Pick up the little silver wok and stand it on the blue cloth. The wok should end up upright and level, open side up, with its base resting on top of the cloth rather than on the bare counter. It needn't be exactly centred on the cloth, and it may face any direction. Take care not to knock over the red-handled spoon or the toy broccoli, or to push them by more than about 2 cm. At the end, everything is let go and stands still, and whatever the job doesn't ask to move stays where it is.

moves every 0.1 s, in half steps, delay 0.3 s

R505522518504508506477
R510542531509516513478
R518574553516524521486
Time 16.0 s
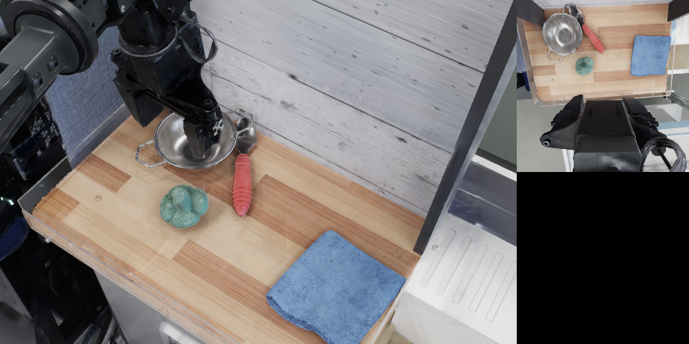C554 R486598332508600502420505559050

R525596564518532525500
R525612562516536527500
R520620559514536529500
R511608543510532525500
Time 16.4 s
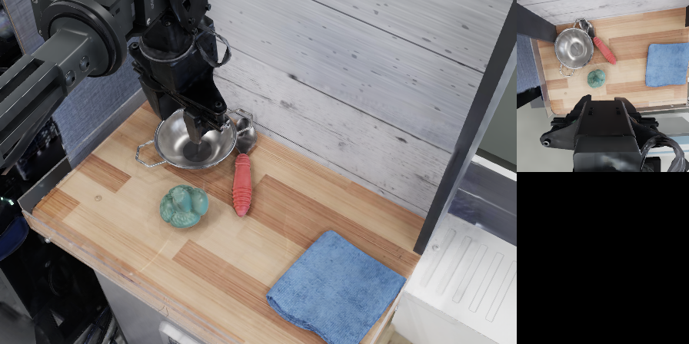C554 R488609343499599515427489567028

R506594530508528522500
R501568518505520518500
R499550508503514512500
R500528500503510508500
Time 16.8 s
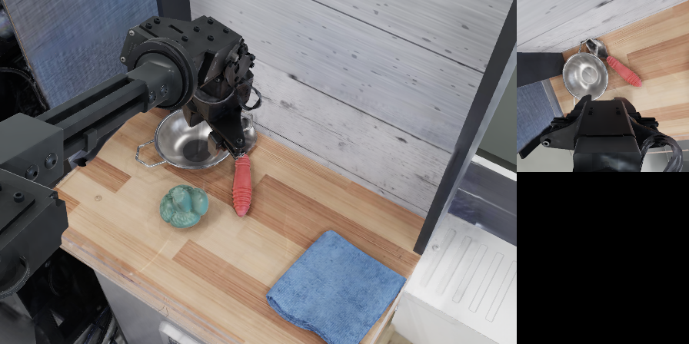C554 R489628353488596526442472577028

R504508496500504504500
R504502496
R506500496
R506498496
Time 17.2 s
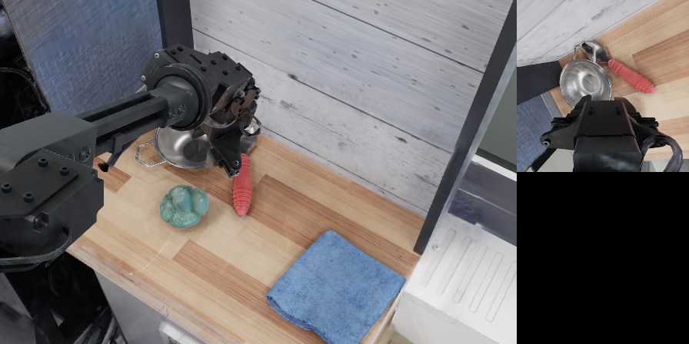C554 R488636355484594529451466581028

R506498496
R504498498
hold
hold
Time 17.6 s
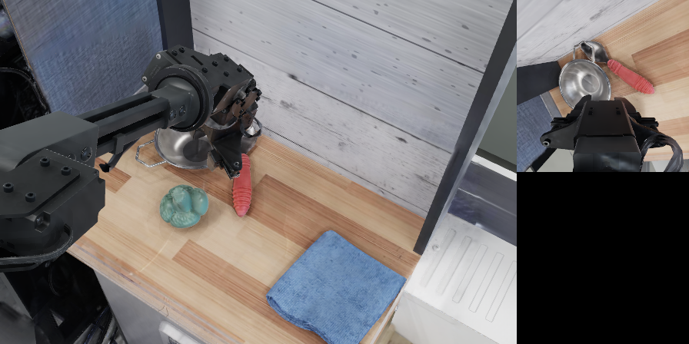C554 R489636355484594529451466581028

hold
R500510496
R499522492
R497530492500502500500
R498534496
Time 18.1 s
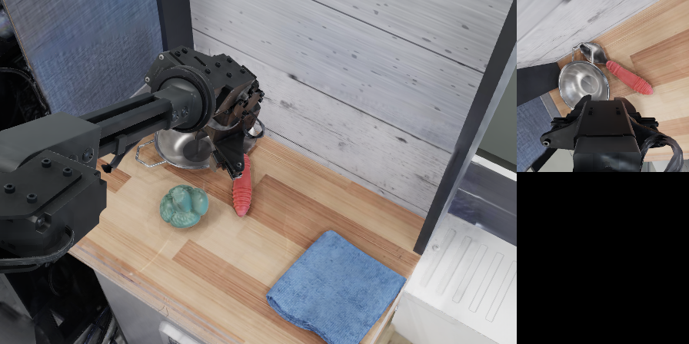C554 R489636355483594530452466581028

R496530500
R494528500
R494520502500500500472
R494516500500500500472
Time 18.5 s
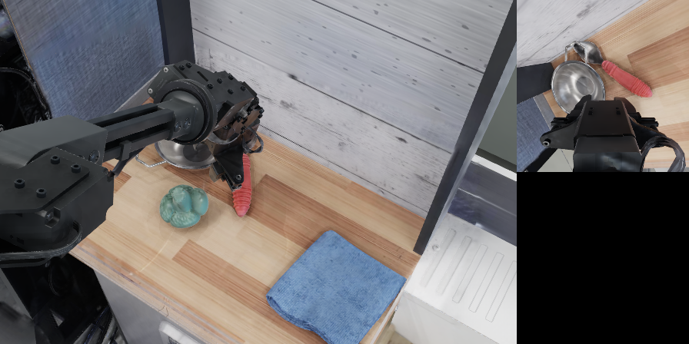C554 R489641354484594531452465581028

R496510500498500500484
R496506500
R496482498
R496458496
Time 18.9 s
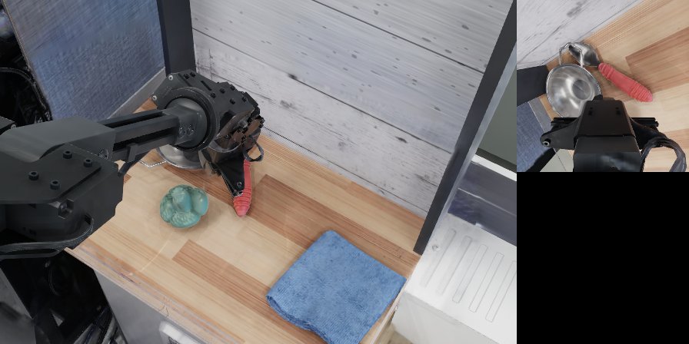C554 R489644354484594531453465581000

R502432494
R503418488
R505412480
R508412475
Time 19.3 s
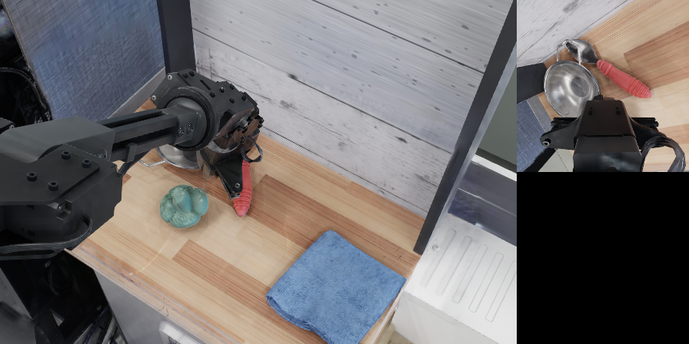C554 R488642353483594529454466582000

R509444485
R508474495
R504494500
hold
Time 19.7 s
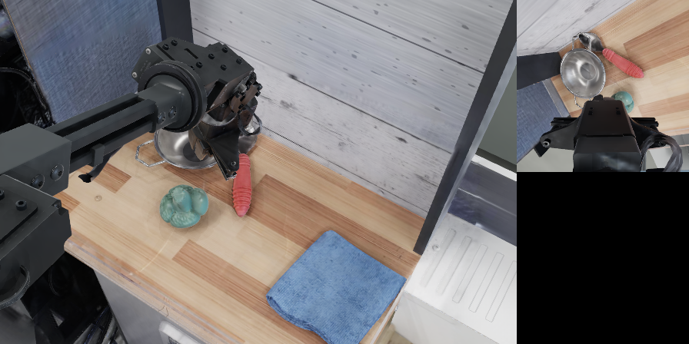C554 R488627349482594529453466581000

hold
hold
hold
hold
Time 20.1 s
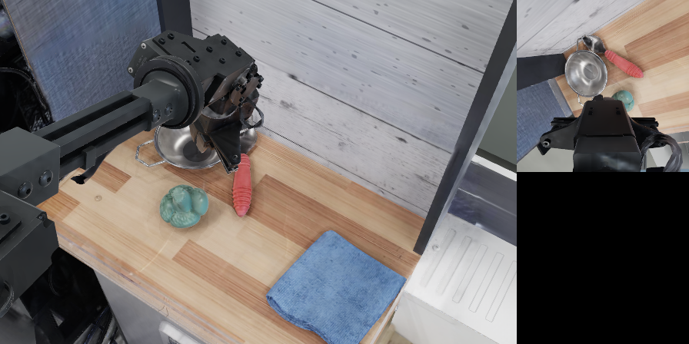C554 R489625349483594530453465581000

hold
R503518508502500500530
R505538516500500500530
R501558520500500502522
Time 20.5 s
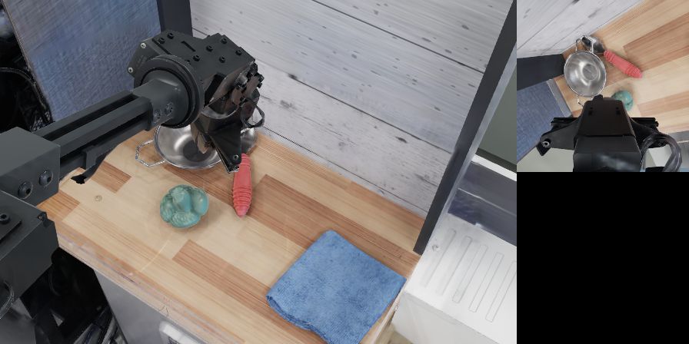C554 R489625349483594530453466581000

R500568522500502502505
R495548514
R491540513
R491538517
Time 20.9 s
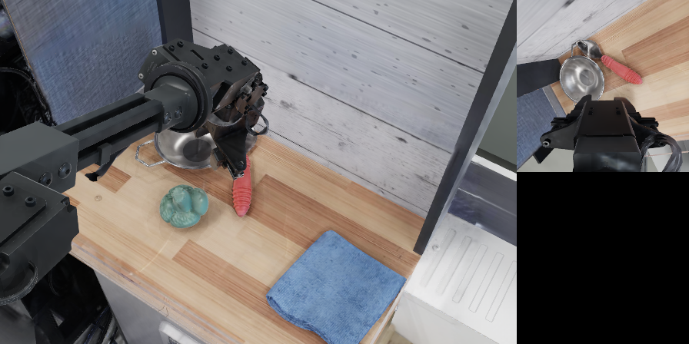C554 R490631351484594530454466582028

R489536515
R487532513
R489526513
R491522513
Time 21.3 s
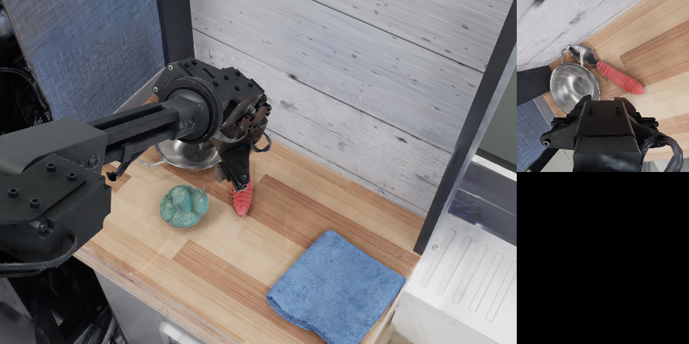C554 R491639353484594529456467583028

R491516511
R491514511
R489514511
R489514511
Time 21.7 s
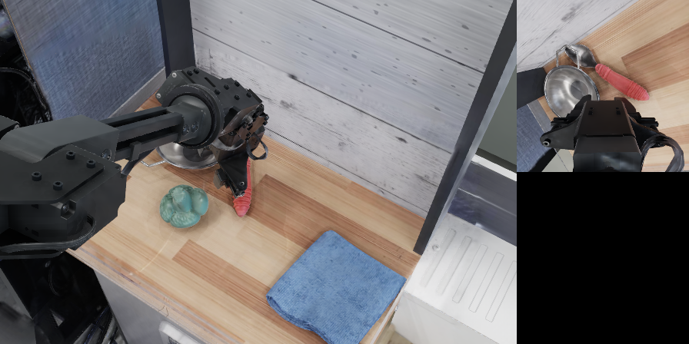C554 R490643354484594529455467583028

R491514509
R491512509
R493508509502498500471
R492504507502498500471
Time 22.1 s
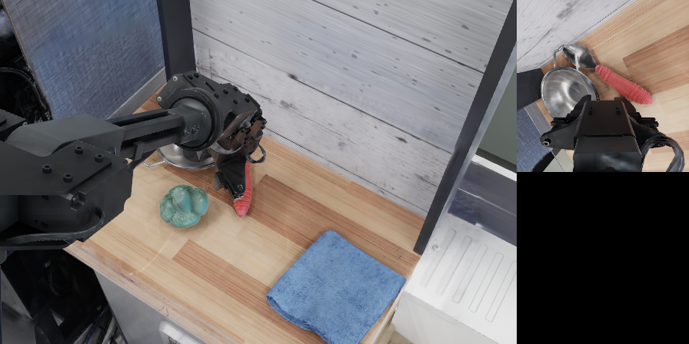C554 R490646355483594529455467583028

R492502507502498500483
R492502507502498500494
R492502505502498500494
R494502504502498500494
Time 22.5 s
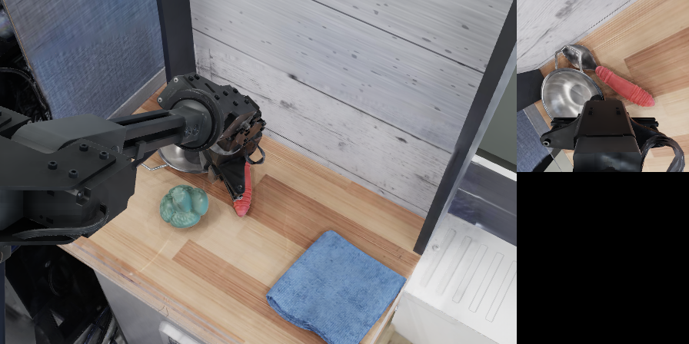C554 R489647355483594529455467583006

R492502505
R494502502
hold
hold
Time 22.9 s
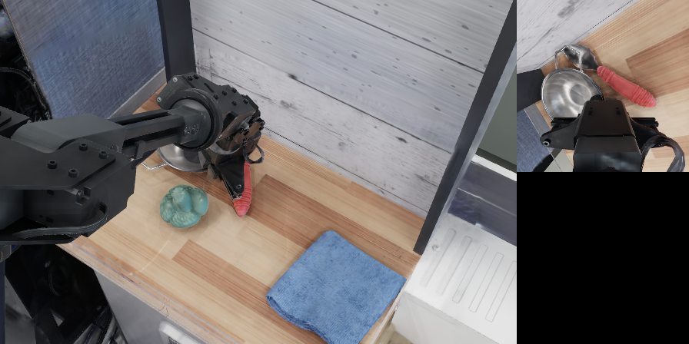C554 R489647356484594529455466583006

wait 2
R502478498
R502454496
R503430490
R507414485
R513404481504502496494
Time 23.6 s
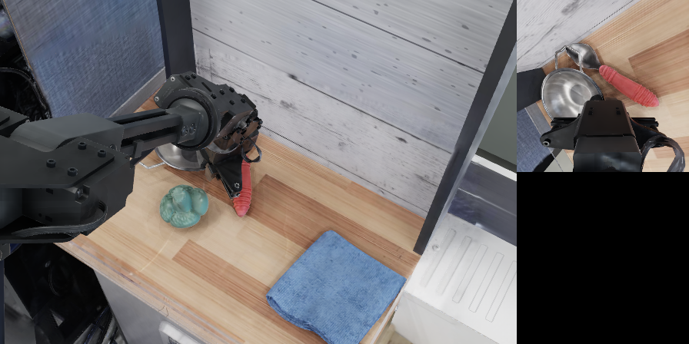C554 R488647356483594529455466583006

R514408473504502496494
R515440481504504496494
R515470491502506496494
R512490493
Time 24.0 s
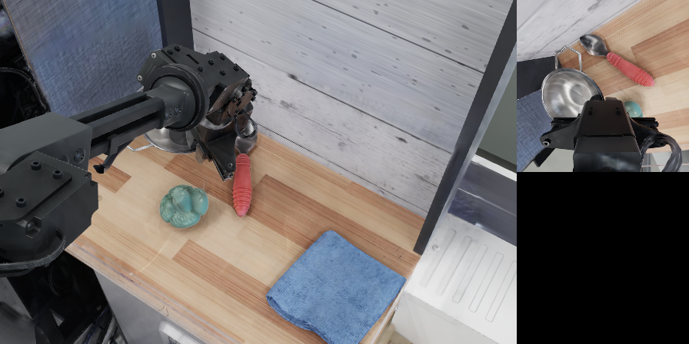C554 R487633353481594528453467582006

R510492493
R508494495
R508494495
R508494497
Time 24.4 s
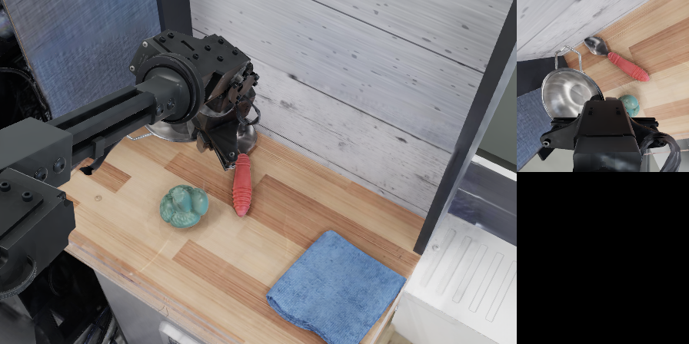C554 R488628352483594529453466582006

R506494498
R504496500
hold
hold
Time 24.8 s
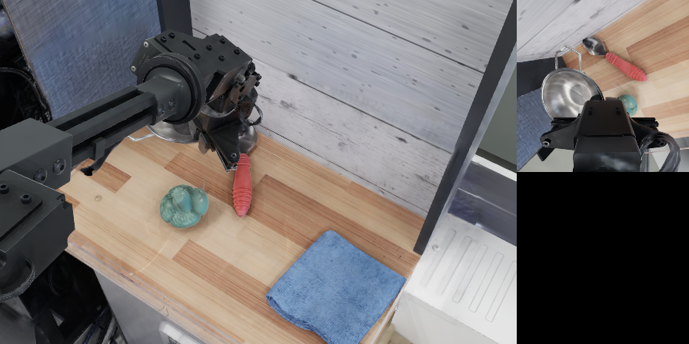C554 R488628351483594529454467582006

hold
R518498477500506500494
R537498453500514500494
R564496419498526500494
R581502396496532500494
R590506387498536500494
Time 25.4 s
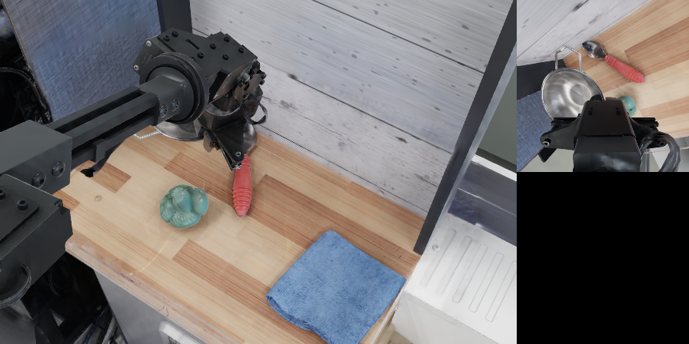C554 R492626349486594531458466584006

R592512383498538500494
R588530385496538500494
R586544388496538500494
R564560415496530500494
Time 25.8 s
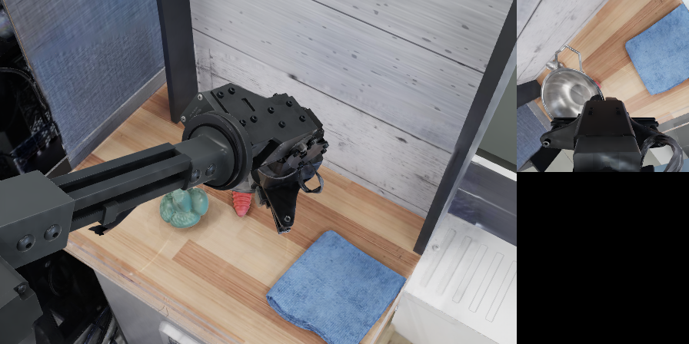C554 R505626331491595530473469591006

R542570441498524502494
R516568467498512504494
R503560482498506506494
R497546492
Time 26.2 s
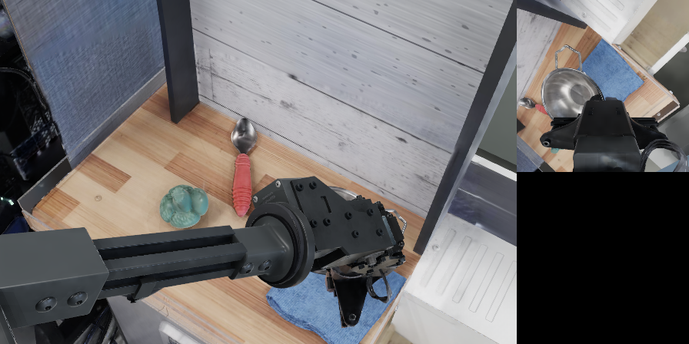C554 R519632313501595530491470595006

R496538496
R494530496
R494522496
R494516498
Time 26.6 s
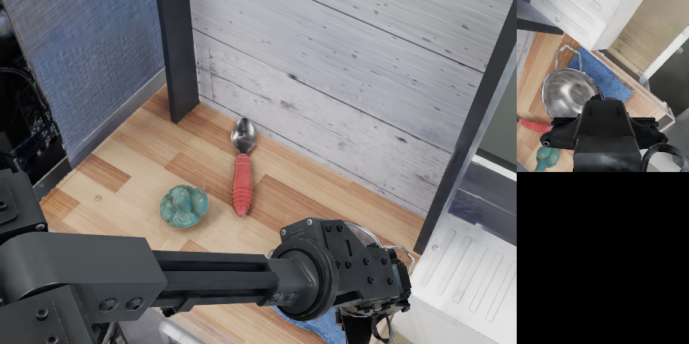C554 R521642310500596530495470595006

R494512498
R494510498
R494508498
R494508498
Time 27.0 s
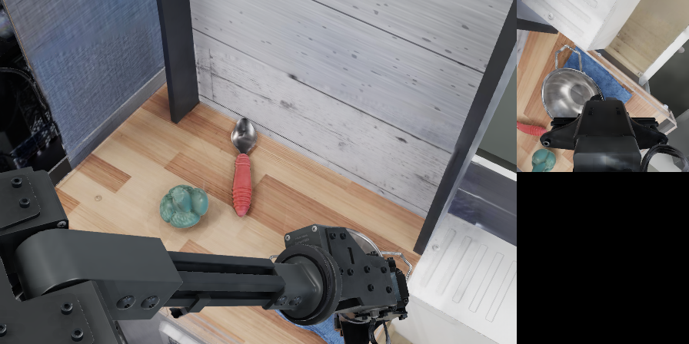C554 R521644310500596529495471595006

R494508498
R496506498
R498504498
hold
hold
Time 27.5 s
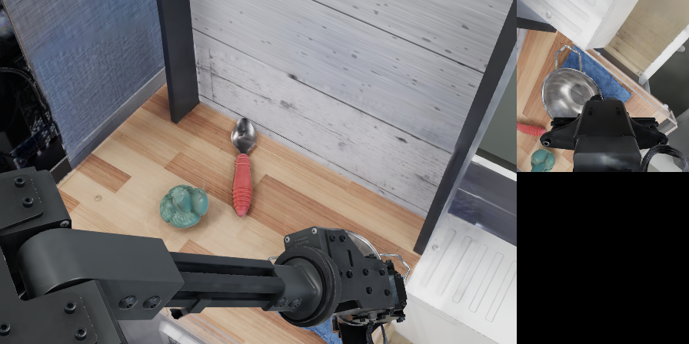C554 R520644310499596529496471595006

hold
R500500500500500500514
R498502500500500500510
R500500500500500500508
hold
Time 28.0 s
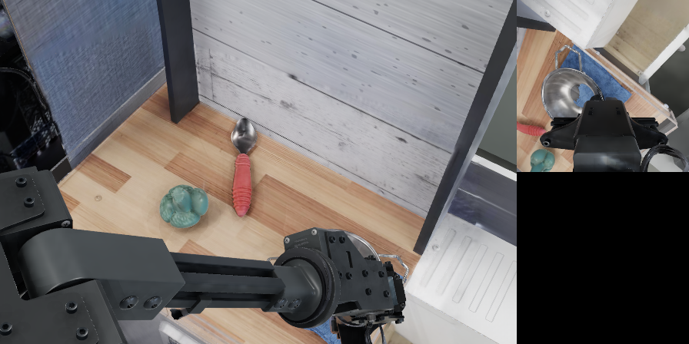C554 R520644310499596530496470595007

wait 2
R500482494500500500507
R499464490500500500507
R503438488500500498520
R505420486500500498516
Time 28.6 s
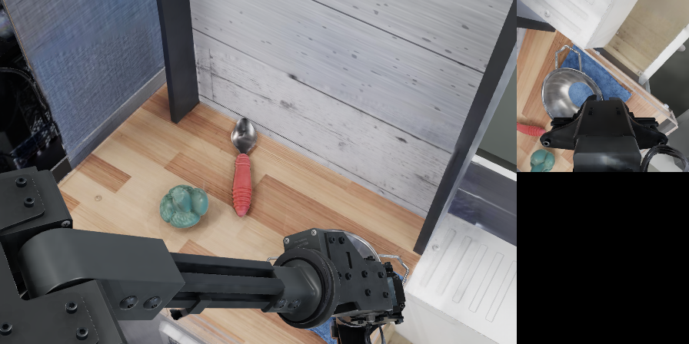C554 R520645310500595530496470595016

R505420490502500496510
R510426495
R508456497
R508478499
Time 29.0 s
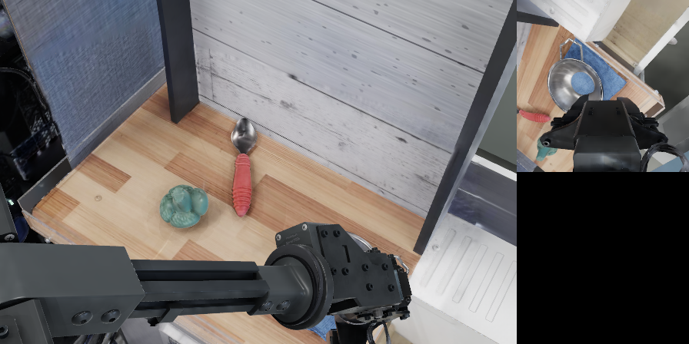C554 R519636307496596529496471596036

R504492500
R502494500
R504494498
R504494500
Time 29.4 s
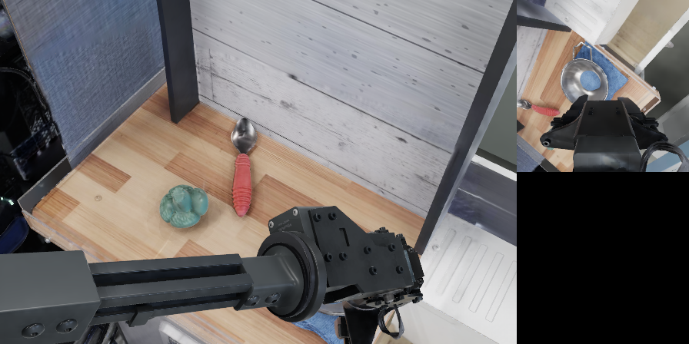C554 R520629307498595530496470595037

R502496500
hold
hold
hold
hold
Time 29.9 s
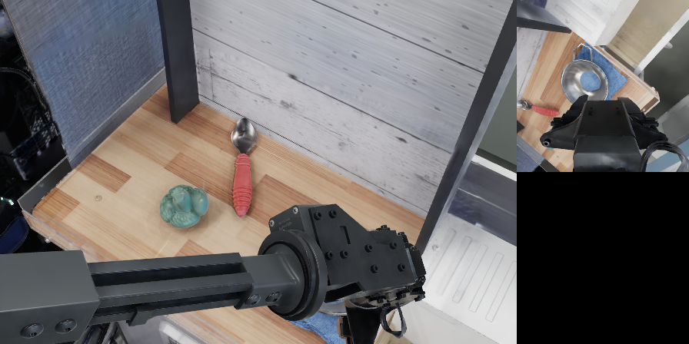C554 R520629307499595530496470595037

hold
hold
hold
hold
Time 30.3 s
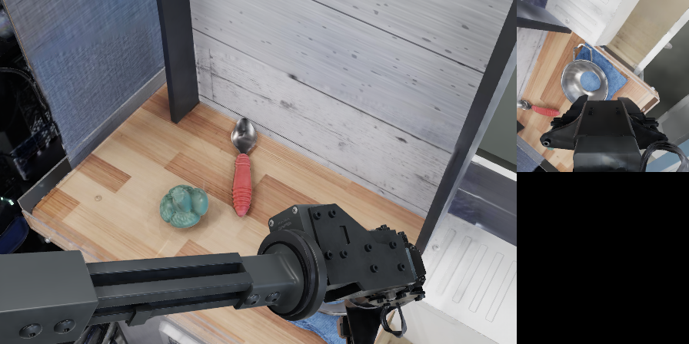C554 R520628307499595530495470595037

hold
hold
hold
hold
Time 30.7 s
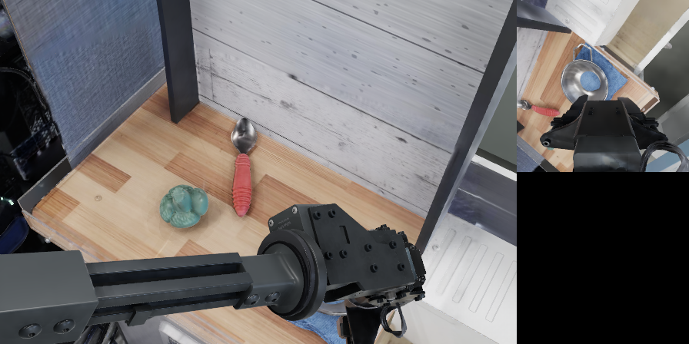C554 R520628307499595530495470595037

hold
hold
hold
hold
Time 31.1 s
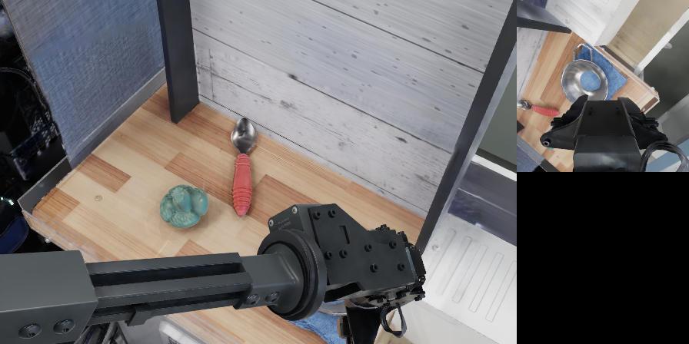C554 R520628307499595530495470595037

done
